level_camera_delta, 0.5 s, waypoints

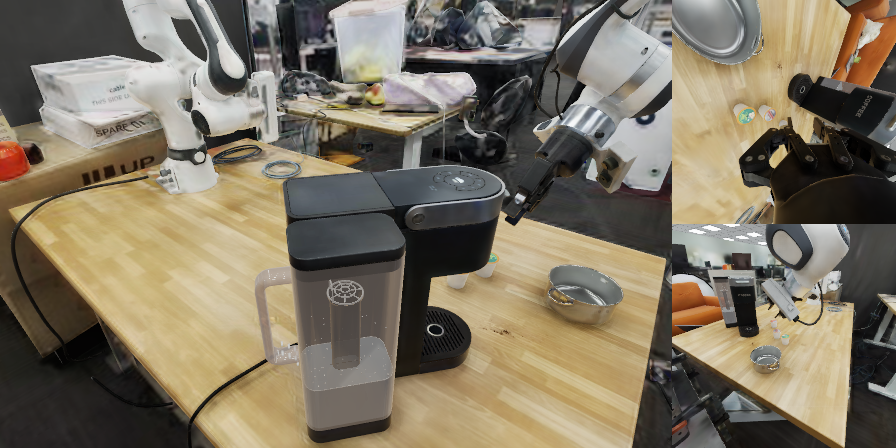R 317 336 605, -64 68 -35, -42 -69 -59, 43. Camera 515, -1 50 87, 100 2 0

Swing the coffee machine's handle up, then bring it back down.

R505443444470522535485
